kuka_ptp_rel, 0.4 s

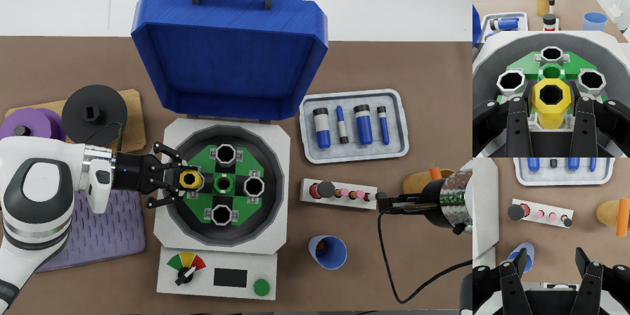R joints 55 -25 -38 -122 -16 101 20, 448 -319 271, 0 0 -100, 7 -100 0, 67. L joints -26 3 11 -125 -72 112 123, 501 96 184, -6 -88 -47, -100 7 0, 43. Camera 444 9 851, 16 -2 -99, 0 -100 2

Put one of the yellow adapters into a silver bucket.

R: GRIP(66.3)
L: PTP_REL {A1 -0.08, A2 1.05, A3 0.05, A4 -0.21, A5 -0.68, A6 0.27, A7 1.30}
L: GRIP(2.8)
